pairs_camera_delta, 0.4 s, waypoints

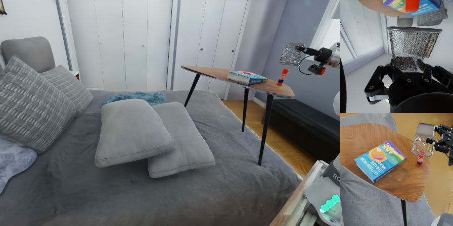R 757 -389 974, -90 -39 21, -37 39 -84, 80. Camera 271, 8 -89 -45

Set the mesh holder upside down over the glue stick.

position x=-8 y=+73 z=+34 rotation rx=-0.3 ry=-1.5 rz=+0.2 grip=-40
